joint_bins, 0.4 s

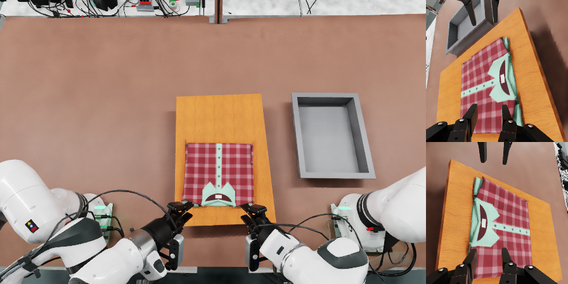R joints 39 -53 79 -159 17 156 0, -20 -72 222, 57 44 -69, 76 4 65, 36. L joints -47 -80 -90 -164 -66 144 36, -15 106 222, 51 -53 -67, -74 13 -67, 36. Camera -89 22 1038, 35 1 -94, 0 -100 -1

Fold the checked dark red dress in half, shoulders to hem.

133 125 116 132 126 119 123 103 128 130 143 130 143 125 127 101
